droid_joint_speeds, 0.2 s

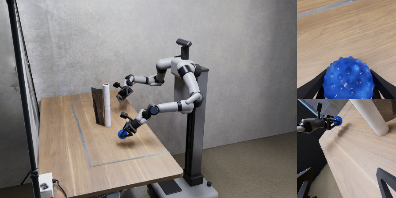R joints 12 47 15 -129 74 56 -34, 471 -128 145, 37 90 -24, 59 -43 -68, 90. L joints -14 55 -12 -102 44 36 -13, 616 306 73, 72 -27 -64, -38 -93 -3, 54. Torso joints 680. Base. Camera 1031 1794 865, -35 -87 -34, -93 37 0

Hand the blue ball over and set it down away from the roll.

[0.10, 0.02, 0.14, -0.06, -0.03, -0.06, 0.01, 0.00, -0.30, -0.35, -0.06, 0.62, -0.21, 0.17, -0.03, 0.48, 0.000, 0.000, 0.000, 0.00]
